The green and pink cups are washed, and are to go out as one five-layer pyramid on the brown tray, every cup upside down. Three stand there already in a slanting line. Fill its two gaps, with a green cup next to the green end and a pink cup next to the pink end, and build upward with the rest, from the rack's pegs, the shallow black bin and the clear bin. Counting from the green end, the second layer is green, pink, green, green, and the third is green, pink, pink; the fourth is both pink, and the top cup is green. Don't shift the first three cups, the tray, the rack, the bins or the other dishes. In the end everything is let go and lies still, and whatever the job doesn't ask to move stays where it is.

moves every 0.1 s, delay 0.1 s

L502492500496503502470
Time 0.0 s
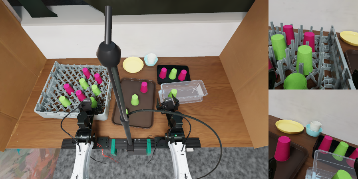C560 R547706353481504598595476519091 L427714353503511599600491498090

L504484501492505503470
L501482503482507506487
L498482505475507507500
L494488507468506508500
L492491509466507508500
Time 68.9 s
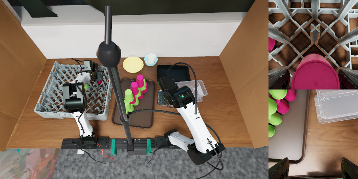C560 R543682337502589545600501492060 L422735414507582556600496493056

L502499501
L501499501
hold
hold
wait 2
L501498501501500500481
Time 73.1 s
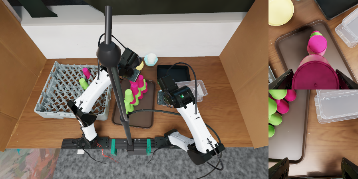C560 R543682337502589545600501492060 L496671371535581546582497443047

L499497499
L502500502
L505503504
L509507506
L511512508
L510515507
L509517507497500503490
L507516506497500503490
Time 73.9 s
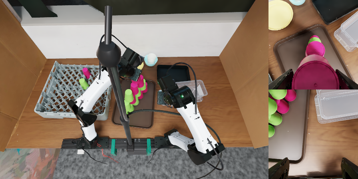C560 R543682337502589545600501492060 L499672373537580548582496443047

L506512505498500502490
L504507503
L503505503
L503505503
L503505503
L502505503
L502505503
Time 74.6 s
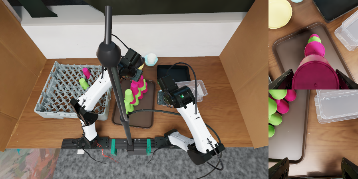C560 R543682337502589545600501492060 L500674374536581547582497443047

L502503502
L501502501
hold
hold
hold
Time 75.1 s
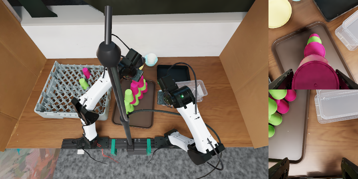C560 R543682337502589545600501492060 L501676375535582546582497443047

L500496500501500499514
L501494501501500499514
L499485498502500498509
L498476496503501498500
L491467490502502498500
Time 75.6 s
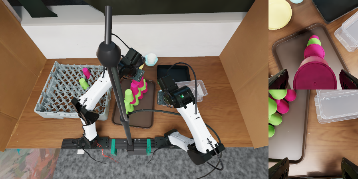C560 R543682337502589545600501492060 L501673375536581547582497443060

L485462488501504499500
L466463498503504498500
L450465510505505497500
L431489525502500500500
L426503529501499500500
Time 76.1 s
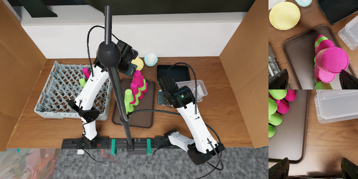C560 R543682337502589545600501492060 L488662376535580549583497444060

L427519530500497501500
L430530531498495501500
L433537530498494500500
L435539529499492500500
L436547529497491500500
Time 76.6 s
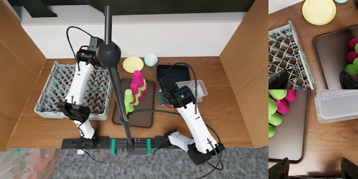C560 R543682337502589545600501492060 L455674395526580554591498459060

L436553531495491500500
L436554532495491499500
L436559534494490499500
L436552535497491499500
L435541537500492499500
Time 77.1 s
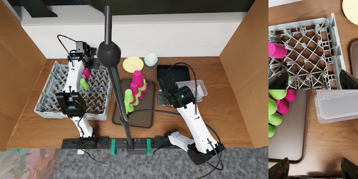C560 R543682337502589545600501492060 L426694412514582556598499478060

L439541534500493499500
L444541533500493499500
L459543525499495498500
L469543518498497498500
L483534510498500498500
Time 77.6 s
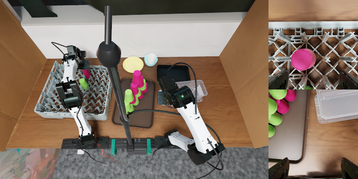C560 R543682337502589545600501492060 L402715425505583556600498493060

L491525506
L496512503
L498507499499502498500
L499508496498502498500
L499507496498502498500
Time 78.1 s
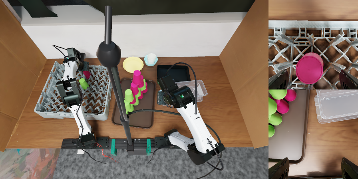C560 R543682337502589545600501492060 L399722428505583556600499494060

L499506496498502498500
L499506496498502498500
L499506497
L500504498
L501502499
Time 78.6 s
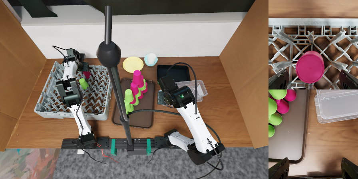C560 R543682337502589545600501492060 L398723427506584555600497493060

hold
hold
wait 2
L498505501
L497511501
L496519503
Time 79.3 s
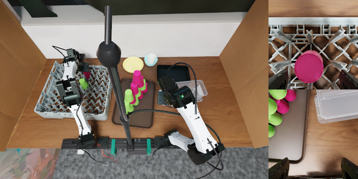C560 R543682337502589545600501492060 L399724427507584554600497492060

L495525503
L497527503
L498525503
L499517502500500500496
L500512502
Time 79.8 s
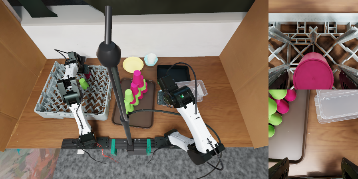C560 R543682337502589545600501492060 L397732429507584554600497492059

L500506501
L500504501
L500504500
L500504500
L500504500
L500503500
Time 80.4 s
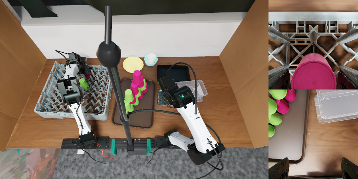C560 R543682337502589545600501492060 L397734429507584554600497492056

L500503500
hold
hold
hold
hold
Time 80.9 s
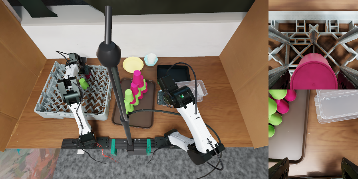C560 R543682337502589545600501492060 L397735429507584554600497492056

hold
L500498500500500500481
L500497501500500500481
L499477505504500501491
L498457509507500502491
L498439507507500502491
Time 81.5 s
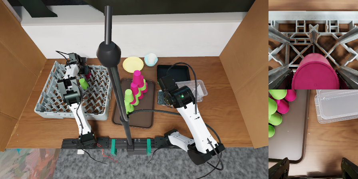C560 R543682337502589545600501492060 L397734429507584554600497492047

L498422508508500502490
L504406501509500502490
L509394495510500502490
L528400477508503502490
L545408465508505501490
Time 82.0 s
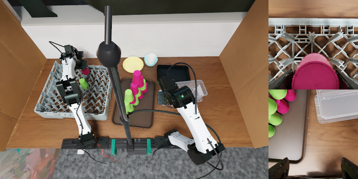C560 R543682337502589545600501492060 L398715426508586551600495493047

L561419452508508501490
L571433445507511500490
L571444441505512500490
L568449440504512500490
L566450440504511499490
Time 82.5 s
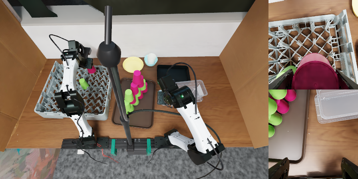C560 R543682337502589545600501492060 L422690407515583553597497477047

L565450439504511499490
L563444440506510499490
L560440442508509499490
L559443444509506498490
L558446444509504497490
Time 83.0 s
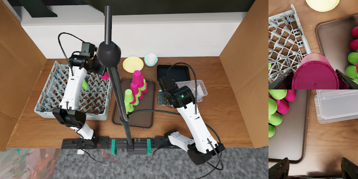C560 R543682337502589545600501492060 L452674383528583549590496457047

L557464443506503498490
L554480446504502498490
L547497458501500500490
L540509468499498501490
L528510479500498502490
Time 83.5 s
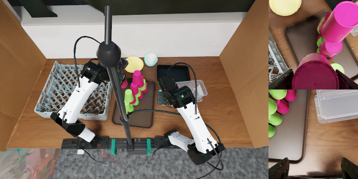C560 R543682337502589545600501492060 L480668362536582545582495442047

L520506486501499501490
L508501494
L501497498502497500490
L498496499502496500490
L498495499502497500490
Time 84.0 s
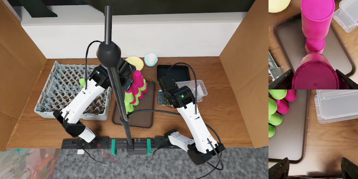C560 R543682337502589545600501492060 L487671357536583543581495441047

L498495499502497500490
L498495499502498500490
L498495499
L498495499
L499496499
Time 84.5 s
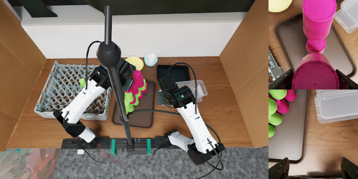C560 R543682337502589545600501492060 L487671357535583544582496443047

L499496499
L499496499
L499496499
L499496499
L502499501
L505502504
L509506507500500500490
L512509510
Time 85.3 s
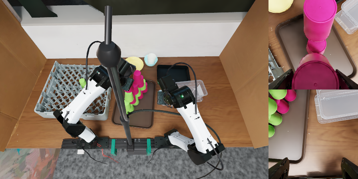C560 R543682337502589545600501492060 L488671358535582545582496443047

L512512510
L511513510
L508511507498500502490
L506511505498500502490
L505510504
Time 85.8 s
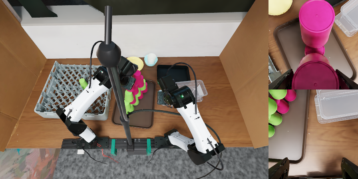C560 R543682337502589545600501492060 L490673360535582545582496443047

L504507503
L503506503
L503506503
L503506503
L503506503
L502504502
L501502501
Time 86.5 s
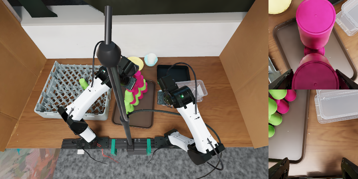C560 R543682337502589545600501492060 L491675361534583544582497443047

hold
hold
L501499501500500500514
L501497501501500500514
L500486499502500499510
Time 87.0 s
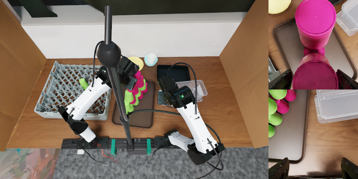C560 R543682337502589545600501492060 L491675361534583544582497443055

L499475497503501497500
L491463492503503497500
L484459489502505499500
L463467498502505499500
L444478510503505499500
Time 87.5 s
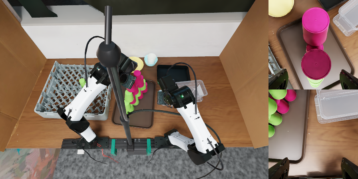C560 R543682337502589545600501492060 L488664359535582545581497442061

L427497522504501499500
L423508523505499498500
L426524525506497498500
L431537525505495498500
L435548524504493498500
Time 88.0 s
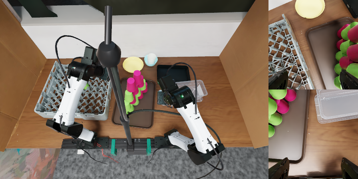C560 R543682337502589545600501492060 L456667373529577557589500454061

L437551523504492498500
L438558524502491497500
L438564526500490496500
L438564525501491496500
L438565525501491495500
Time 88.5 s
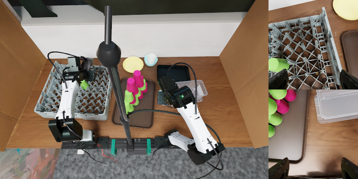C560 R543682337502589545600501492060 L425689389517571568597501475061

L441564521501492495500
L445561519501492496500
L459556514500495496500
L470551510499496497500
L484539504498499497500
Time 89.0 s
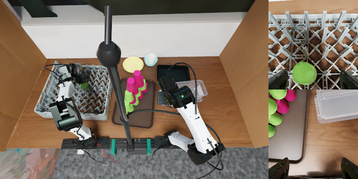C560 R543682337502589545600501492060 L400714400507567574600499492061

L492530501498501497500
L498517498499502498500
L500510496499502498500
L501506495499502498500
L501505495499502498500
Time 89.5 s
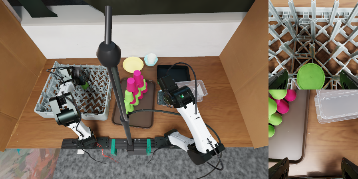C560 R543682337502589545600501492060 L397722402506568573600498494061

L501506495499502498500
L501505495499502498500
L501505496
L501503498
L501502498
L500502499
